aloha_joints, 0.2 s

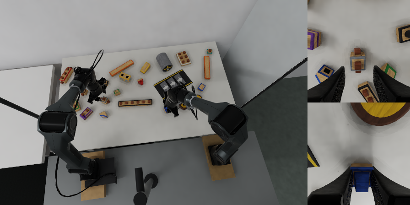R joints 34 105 -60 16 48 94, 261 -93 16, -5 20 -98, -95 -30 -1, 31. L joints -12 106 -74 0 61 -70, 352 255 74, 1 -1 -100, 88 -48 2, 49. Camera -46 -5 908, 37 -2 -93, -9 -100 -2
[-0.203, 1.853, -1.298, 0.004, 1.062, -1.225, 0.52, 0.591, 1.828, -1.053, 0.280, 0.845, 1.647, 0.33]

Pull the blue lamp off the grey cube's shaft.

[-0.200, 1.858, -1.312, 0.001, 1.057, -1.165, 0.52, 0.590, 1.829, -1.059, 0.279, 0.851, 1.648, 0.52]
